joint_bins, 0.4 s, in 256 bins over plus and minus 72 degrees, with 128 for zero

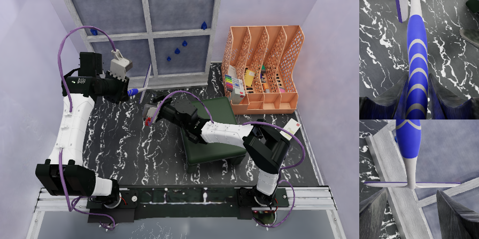R joints 55 106 66 41 -3 -51, 341 146 235, 54 84 1, 52 -34 78, 52. L joints -2 80 88 -59 23 23, 330 237 267, 56 -40 -73, -55 -83 3, 18. Camera -161 32 936, 50 0 -87, -1 -100 0

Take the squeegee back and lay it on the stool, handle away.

130 143 150 121 129 127 147 128 128 128 128 128 128 0
